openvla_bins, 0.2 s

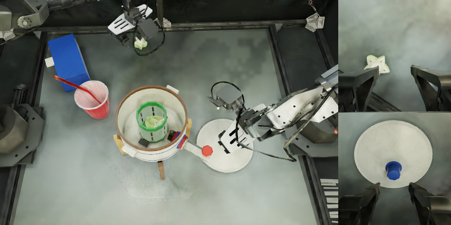R 166 62 737, -23 19 95, -76 57 -30, 46. L -123 -245 925, 1 52 85, -71 61 -36, 49. Camera 778, 0 -44 -90

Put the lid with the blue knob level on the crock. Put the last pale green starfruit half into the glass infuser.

128 128 128 128 128 128 214 133 126 130 131 128 130 235
